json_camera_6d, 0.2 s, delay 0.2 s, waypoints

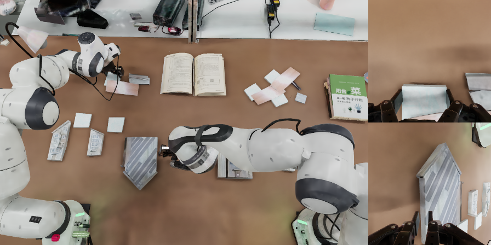R -96 143 1088, -66 28 70, -75 -25 -61, 19. L -381 -255 1311, 4 25 97, 99 14 -8, 73. Camera 1129, -1 -38 -93
{"right": {"position": [-0.096, 0.143, 1.088], "rotation": [-0.003, 0.925, -0.380, -0.752, -0.252, -0.609], "gripper": 0.019}, "left": {"position": [-0.381, -0.255, 1.311], "rotation": [0.158, -0.958, 0.239, 0.987, 0.144, -0.077], "gripper": 0.073}}

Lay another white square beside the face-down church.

{"right": {"position": [-0.096, 0.143, 1.088], "rotation": [-0.003, 0.925, -0.381, -0.753, -0.252, -0.608], "gripper": 0.019}, "left": {"position": [-0.381, -0.257, 1.300], "rotation": [0.150, -0.986, 0.076, 0.987, 0.144, -0.076], "gripper": 0.034}}
